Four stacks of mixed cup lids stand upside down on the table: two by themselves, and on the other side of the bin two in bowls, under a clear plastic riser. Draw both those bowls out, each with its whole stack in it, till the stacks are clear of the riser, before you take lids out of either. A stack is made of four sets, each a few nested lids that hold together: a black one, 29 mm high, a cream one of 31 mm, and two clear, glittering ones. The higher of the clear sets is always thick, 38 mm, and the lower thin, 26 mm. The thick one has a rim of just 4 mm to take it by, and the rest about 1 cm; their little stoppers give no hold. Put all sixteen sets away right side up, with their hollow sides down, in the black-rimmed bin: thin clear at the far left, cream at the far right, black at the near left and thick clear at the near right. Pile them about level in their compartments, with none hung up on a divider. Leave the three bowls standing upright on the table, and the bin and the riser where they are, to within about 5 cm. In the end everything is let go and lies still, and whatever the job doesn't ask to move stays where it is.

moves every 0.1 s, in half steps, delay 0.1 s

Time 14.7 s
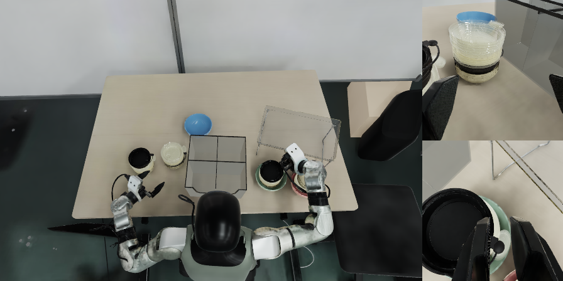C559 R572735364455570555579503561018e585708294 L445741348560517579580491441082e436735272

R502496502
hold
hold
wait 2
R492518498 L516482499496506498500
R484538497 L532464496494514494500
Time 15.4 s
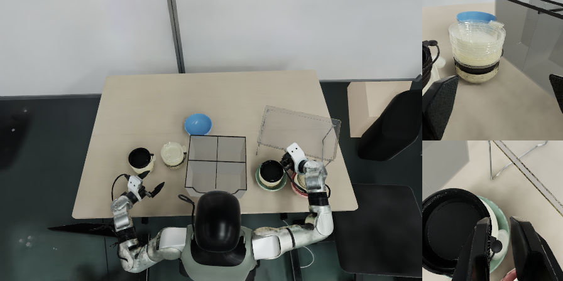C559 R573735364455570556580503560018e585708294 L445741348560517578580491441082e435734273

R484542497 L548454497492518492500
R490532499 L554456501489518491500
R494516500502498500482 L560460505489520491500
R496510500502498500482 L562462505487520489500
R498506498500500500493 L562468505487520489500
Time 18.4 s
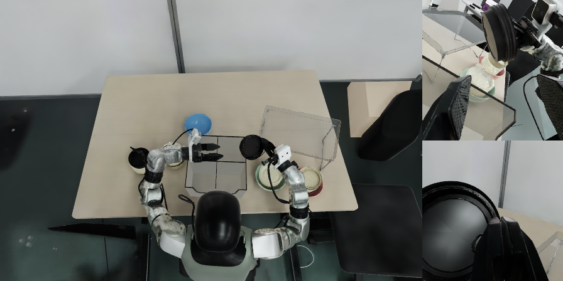C559 R547700370443489581582494557002e575732295 L509702358598510516519451415059e447718322

R488496497514496503500 L522490503498506498500
R490500499512498503500 L522488503500506498500
R490502499512498505500 L524486503502508498500
R488502499510496505500 L522486503502506498500
R488502499510496503500 L520486503502506498500
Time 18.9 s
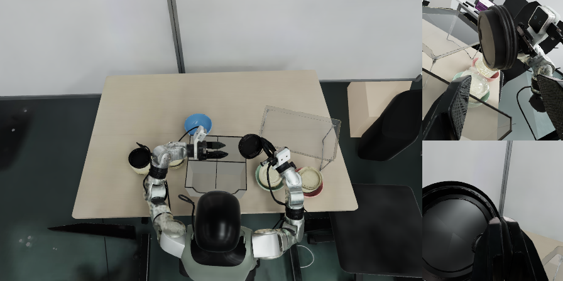C559 R547698369443477579582491556002e572736294 L514701358599509512515448416059e451716324

R488502499510496503500 L522486501502506498500
R488502497510496503500 L522486501502506498500
R490502497506496502500 L516488499
R490502497 L510488499
R490504499 L506490500
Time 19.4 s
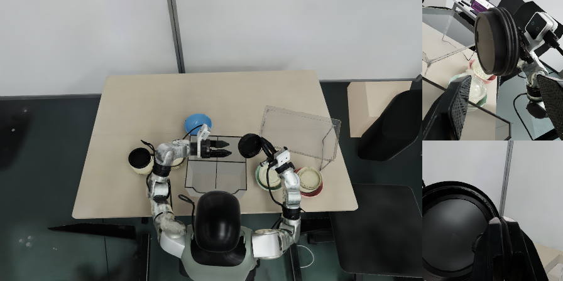C559 R546698369444470577582490556002e570738294 L516700359599508509512447416059e453715326

R490504499 L506488500
R490504497 L508488498
R492502496 L508488498
R494502498 L504492498
R494500498 L502496500
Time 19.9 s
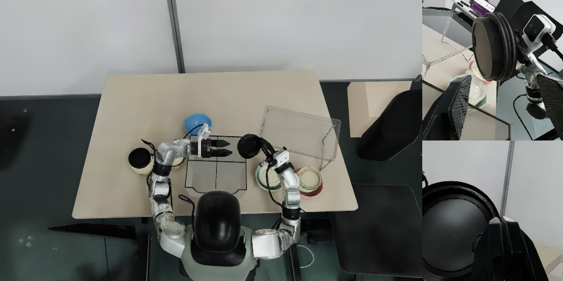C559 R545698369443471577582490557002e570738294 L517699359599508508511448415059e454714326

hold
hold
hold
hold
L516502501
L528506503
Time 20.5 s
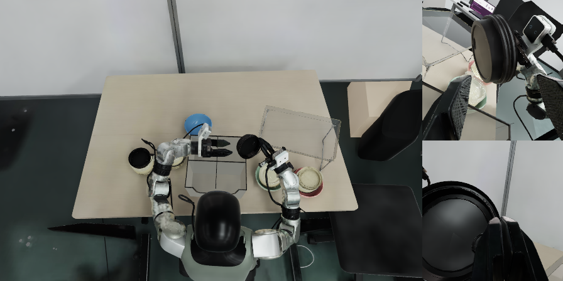C559 R545698369442471576581489557002e570738294 L518699359599508508511448415059e454714326

L532508504498500498500
L524508505
L520506505
L516506503
L516506503
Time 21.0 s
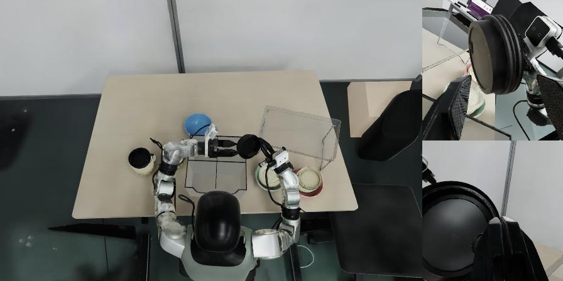C559 R545698369442471576581489557002e570738294 L523700359600506507510447415059e458715328

L510502503
L512502503500500500489
L512502503500498500489
L510502499500500500460
L504500500500500500460
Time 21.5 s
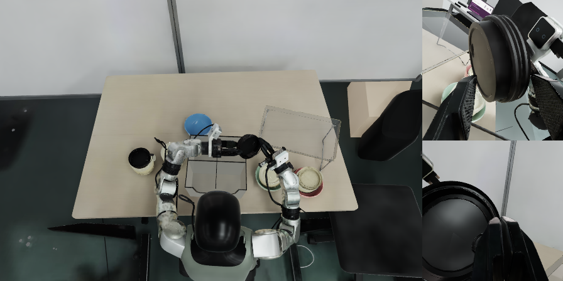C559 R545698369442471576581489557002e570738294 L526701360600506508510447416043e460716328

L502500500500500500464
L502500500500500500465
L502500500500500500466
L500500500500500500466
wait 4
R500500500500500500518
R500500498500500500518
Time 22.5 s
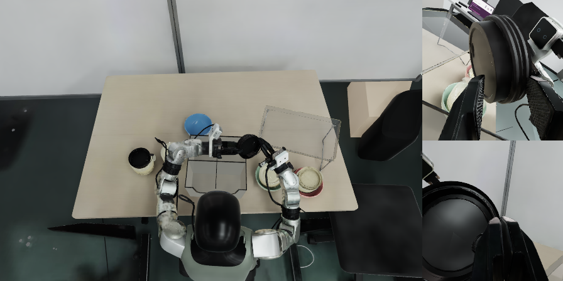C559 R545698369443471577582490557003e570738294 L527701360599506508510447416035e460716328

R509494483500500500513
R518490469
R521492471492500494500 L498500502507496514490
R515496481483498491500 L496502502515494527490
R513508489477498487500 L490508501520494539490
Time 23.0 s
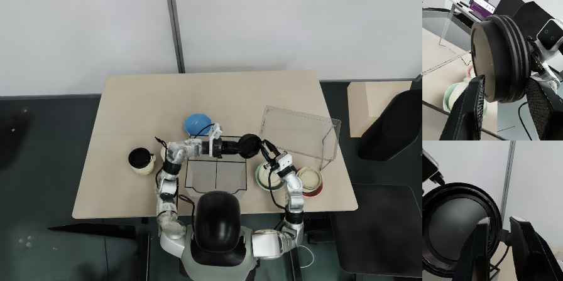C559 R547697365442474577581488557018e572737291 L527700360599510509513450414035e460714328

R514516493473498487500 L484512501522494541490
R516522495475498487500 L476512497522498541490
R518528499473498487500 L470510496522500541490
R524534501475500489500 L455506490520502541490
R528538503473502487500 L447504485520504541490
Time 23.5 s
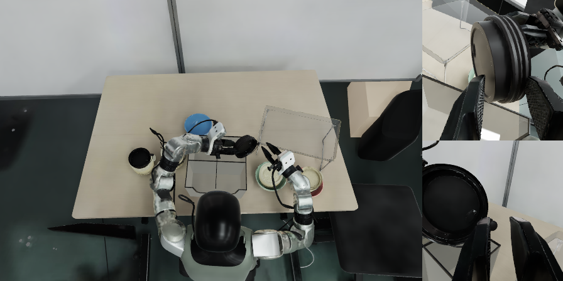C559 R549701364438494579579489561018e578731290 L523699358593535514524472407034e458703329

R528542503475502487500 L433500479520506541490
R528542505475500487500 L425500476518508541490
R522532505482500493500 L443504485511504527490
R526536507482502491500 L443510485509506528490
R530540504479504489500 L435510479512510529490e460464462
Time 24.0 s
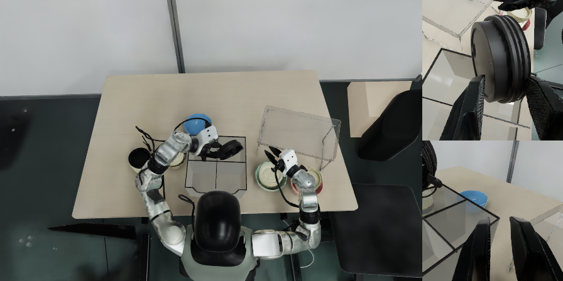C559 R553709364437512577577493564018e582726288 L511697353582556515523493403034e450692324

R526532505483504489500 L443506491513506523490e466468466
R528536505481504489500 L453522488511510525490
R532542504479502487500 L453530488512514529490
R538548506477502485500 L445534491518514535490
R540548506477502485500 L450542493518516537490
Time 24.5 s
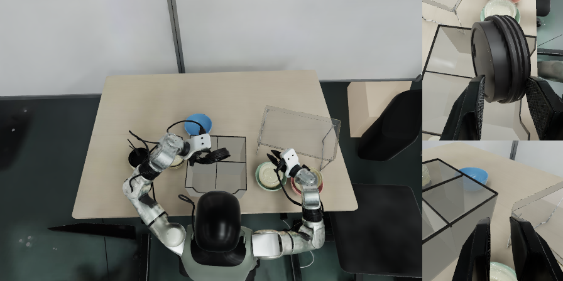C559 R557718365438528574576496565018e583722288 L499699349570569515513508401034e444686318

R538544506477502485500 L460550494518518537490
R540544504477504483500 L464550498520520537490
R538544504477504483500 L472552499518520535490
R538542502477504483500 L474554503518520535490
R536538502477502483500 L478558505518520535490
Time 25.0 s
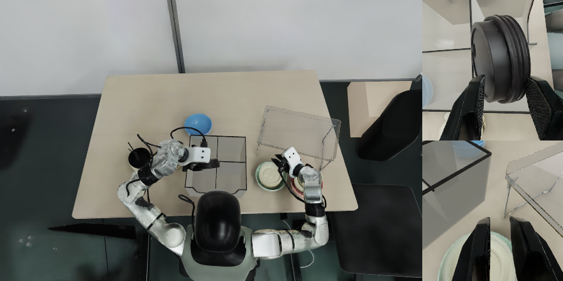C559 R563729365442547566575499566018e585718289 L493709346552584514492522403034e441686315

R536536500477502483500 L480560505518520535490
R532530500479504483500 L482556507516518531490
R530524500481504485500 L486550509513516527490
R526518499483504489500 L490540509511514523490
R522510499490504493500 L494526508509508514490e504494500
